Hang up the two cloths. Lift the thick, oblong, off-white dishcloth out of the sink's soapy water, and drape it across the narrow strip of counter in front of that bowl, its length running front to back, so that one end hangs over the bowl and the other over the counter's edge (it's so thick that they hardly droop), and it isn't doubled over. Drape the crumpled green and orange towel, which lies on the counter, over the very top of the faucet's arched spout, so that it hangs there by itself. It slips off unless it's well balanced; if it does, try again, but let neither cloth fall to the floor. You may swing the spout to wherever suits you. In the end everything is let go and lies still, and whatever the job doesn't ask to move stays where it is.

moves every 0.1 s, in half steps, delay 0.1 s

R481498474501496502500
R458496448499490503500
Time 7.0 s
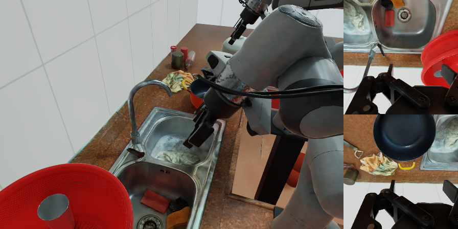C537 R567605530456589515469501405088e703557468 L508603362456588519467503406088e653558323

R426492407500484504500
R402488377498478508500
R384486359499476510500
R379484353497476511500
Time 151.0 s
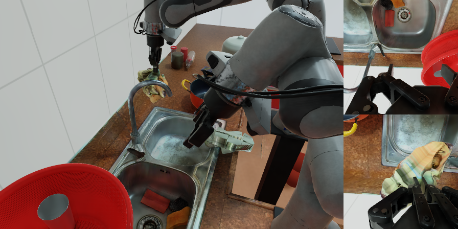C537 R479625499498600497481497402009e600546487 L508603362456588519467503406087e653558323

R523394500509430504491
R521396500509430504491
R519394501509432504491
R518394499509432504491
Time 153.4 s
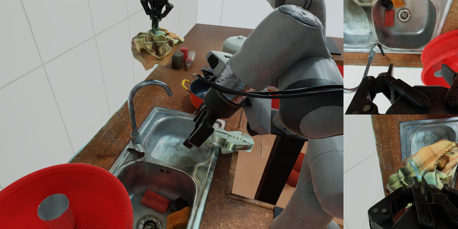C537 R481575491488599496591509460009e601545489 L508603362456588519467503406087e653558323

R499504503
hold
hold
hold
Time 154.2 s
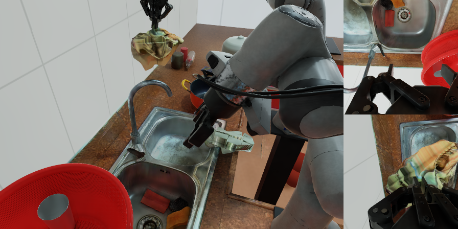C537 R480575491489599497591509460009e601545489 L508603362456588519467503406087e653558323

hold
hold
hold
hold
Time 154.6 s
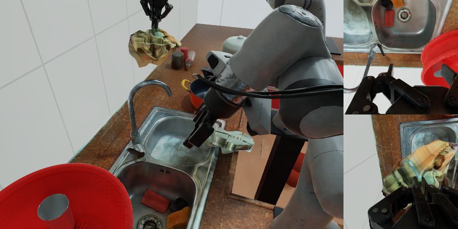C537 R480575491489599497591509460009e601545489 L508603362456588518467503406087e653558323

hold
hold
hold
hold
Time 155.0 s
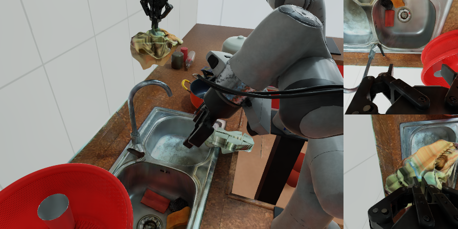C537 R480575491489599497591509460009e601545489 L508603362456588518467503406087e653558323

hold
hold
hold
hold
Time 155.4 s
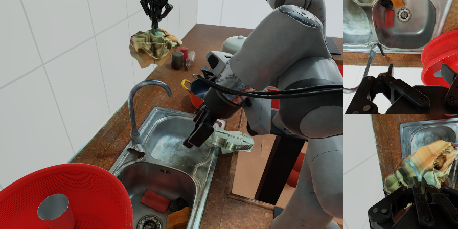C537 R480575491489599497591509459009e601545489 L508603362456588518467503406087e653558323

hold
hold
hold
hold
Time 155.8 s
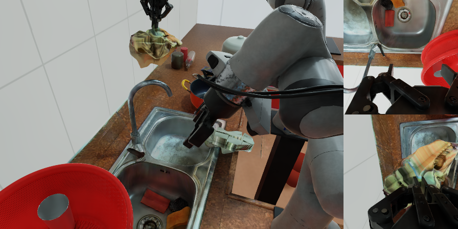C537 R480575491488599497591509459009e601545489 L508603362456588518467503406087e653558323

hold
hold
hold
hold
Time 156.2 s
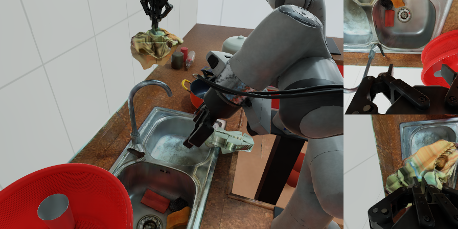C537 R480575491488599497591509459009e601545489 L508603362456588518467503406087e653558323

hold
hold
hold
hold
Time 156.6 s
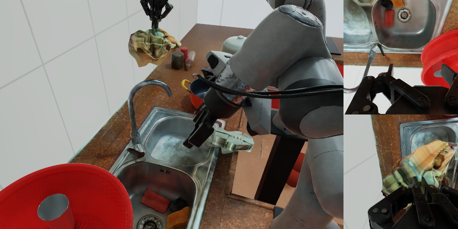C537 R480575491489599497591509459009e601545489 L508603362456588518467503406087e653558323

hold
hold
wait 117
R499500466
R499500434
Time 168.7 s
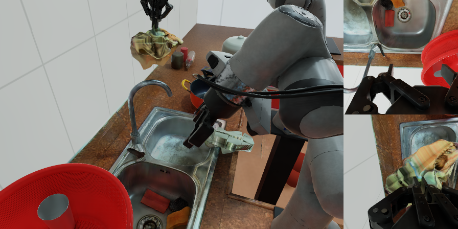C537 R480575491488599497591509459009e601545488 L508603362456588519467503406087e653558323

R498498388
R497498354
R498500351
R498502363
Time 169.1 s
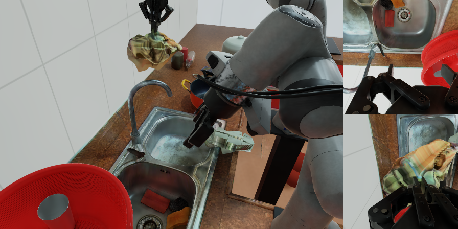C537 R480575475488599496591509460009e601545485 L508603362456588519467503406087e653558323

R502508386
R503514404502506496491
R499528422504506495491
R497540435506506494491
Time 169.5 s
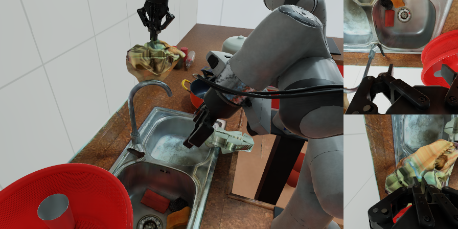C537 R481576455489599496591509460009e599547479 L508603362456588519467503406087e653558323

R489558456511504496491
R483572475513504495491
R478572490519504496491
R475570496520504498491
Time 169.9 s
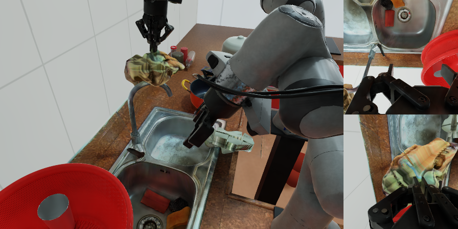C537 R481583448492600500591508460009e597550475 L508603362456588518467503406087e653558323

R476558498523504500491
R478548499524504502491
R479536500524504505491
R480530502522504506491
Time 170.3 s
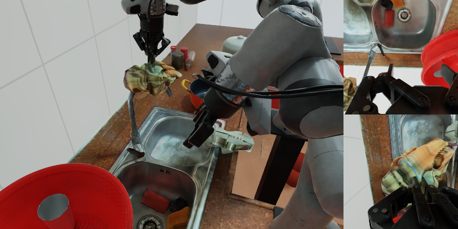C537 R479593447494599511591510460009e594553472 L508603362456588518467503406087e653558323

R484518504515502505491
R487512505507502505491
R488506507
R491504508
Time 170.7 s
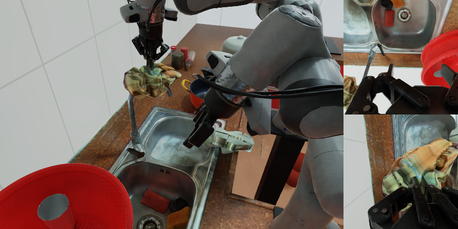C537 R478595447493598518591514461009e593554470 L508603362456588518467503406087e653558323

R492504507
R494504506
R496506505
R498506504
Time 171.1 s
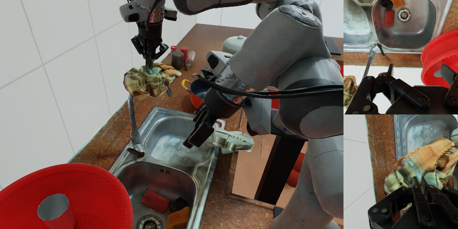C537 R477595447492598518591515461009e593554470 L508603362456588518467503406087e653558323

R499506503
R501504502
hold
hold
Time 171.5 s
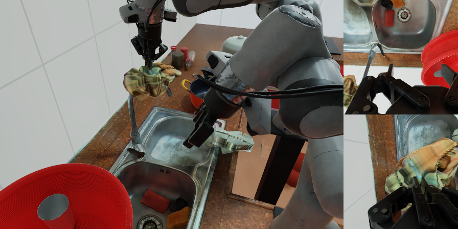C537 R476596448491598519590516460009e593554470 L508603362456588518467503406087e653558323

hold
hold
R502498499500500500531
R502498499500500500531
R502498499500500500529
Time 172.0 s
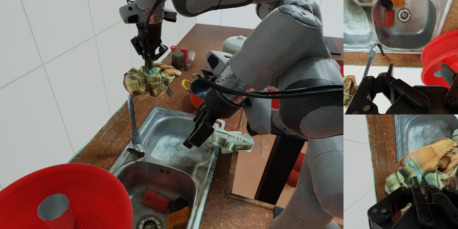C537 R476596448491598519590516460015e593554470 L508603362456588519467503406087e653558323

R502498499499500498519
R502498499499500498510
hold
hold
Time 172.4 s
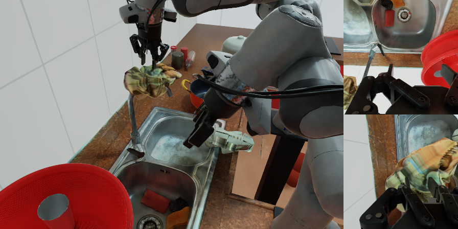C537 R476596448491598519590516460040e593554470 L508603362456588519467503406087e653558323

hold
hold
hold
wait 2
R499498498
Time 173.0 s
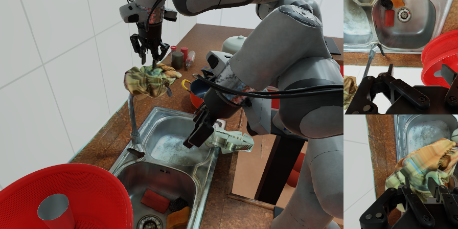C537 R477595448492598519590515460040e593554470 L508603362456588519467503406087e653558323

R498494497
R500490496
R499488494
R502470492
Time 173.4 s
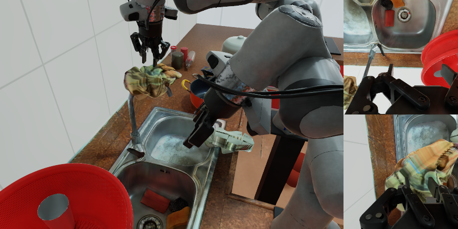C537 R477594448492598519590515460040e593554470 L508603362456588519467503406087e653558323

R507454489
R533442497
R558436504
R594438520
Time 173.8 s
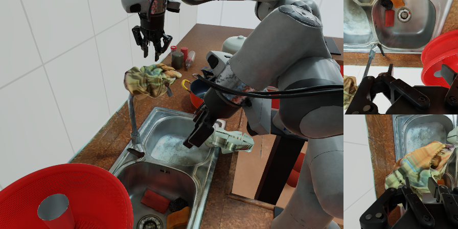C537 R480587448492598518590515459040e594554470 L508603362456588519467503406087e653558323

R630440534
R640450539
R638464540
R600486530
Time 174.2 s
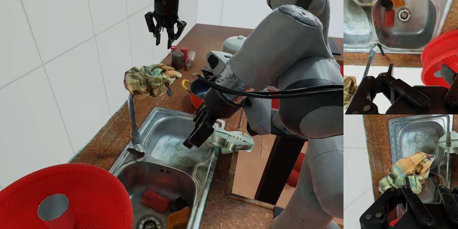C537 R492577451493598518590514460040e605545474 L508603362456588519467503406087e653558323

R562506520
R532520512
R513524506
R505522504
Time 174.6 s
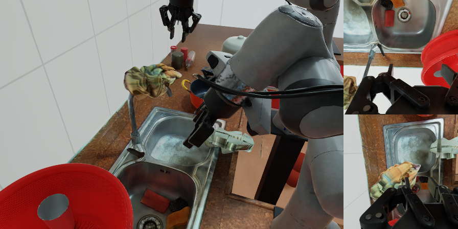C537 R502574453494598517591513460040e615538478 L508603362456588519467503406087e653558323

R502514503503500505500
R504508502
R506504503
R507504505
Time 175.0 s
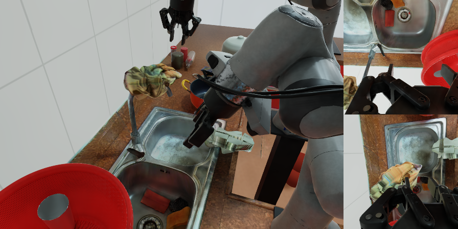C537 R502576453492598519591515460040e617538478 L508603362456588519467503406087e653558323

R503502505
R499502503
R496502500
R495502499
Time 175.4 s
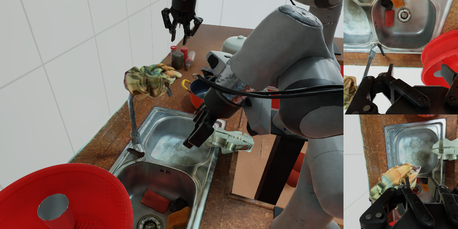C537 R503576454492598519590515460040e619537479 L508603362456588519467503406087e653558323

R496500498
R496500498
R496500498
R496500498
R495500499
R495500499
R495500499
R495500499
R495498499
R496498498
R497498499
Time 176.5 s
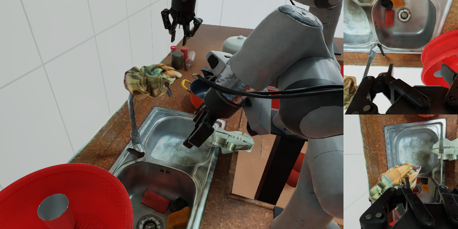C537 R503577454492598519590515460040e618537478 L508603362456588519467503406087e653558323

hold
hold
hold
hold
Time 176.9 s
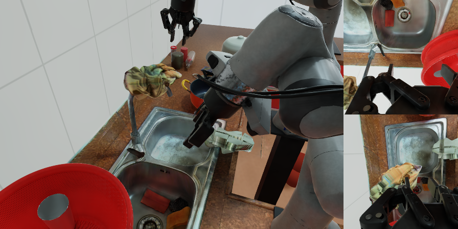C537 R502577454491598519590516460040e618537478 L508603362456588519467503406087e653558323

hold
hold
hold
hold
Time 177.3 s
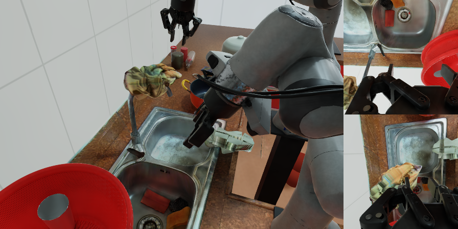C537 R502576454491598519590516460040e618537478 L508603362456588519467503406087e653558323

hold
hold
hold
hold
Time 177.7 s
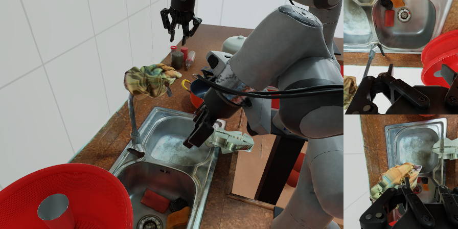C537 R502576454491598519590516460040e618537478 L508603362456588519467503406087e653558323

hold
hold
hold
hold
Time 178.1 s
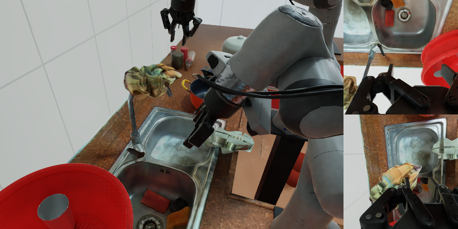C537 R503577454492598519590515460040e618537478 L508603362456588519467503406087e653558323

hold
hold
hold
hold
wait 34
done
